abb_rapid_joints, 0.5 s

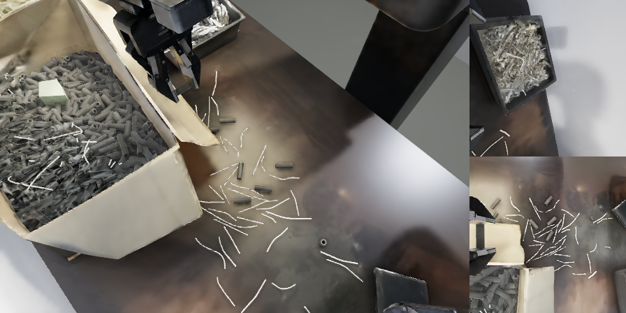R joints -9 -39 41 -138 49 64 96, 293 -124 197, -1 35 -93, 100 -2 -2, 31. L joints 31 11 21 -130 0 42 -34, 359 335 142, 79 -22 -58, -28 -96 -2, 107. Camera 458 180 620, -31 -34 -89, -75 67 0
T_ROB_R: MoveAbsJ [-8.8,-38.9,41.2,-138.1,48.7,63.6,96.3], vmax, fine, tool0;
T_ROB_R: g_MoveTo 30.6;
T_ROB_L: MoveAbsJ [31.3,10.8,20.5,-129.7,-0.2,41.5,-34.0], vmax, fine, tool0;
T_ROB_L: g_MoveTo 106.6;

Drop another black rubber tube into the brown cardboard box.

T_ROB_R: MoveAbsJ [-16.0,-44.4,33.1,-129.5,29.4,50.5,92.4], vmax, fine, tool0;
T_ROB_R: g_MoveTo 0.0;
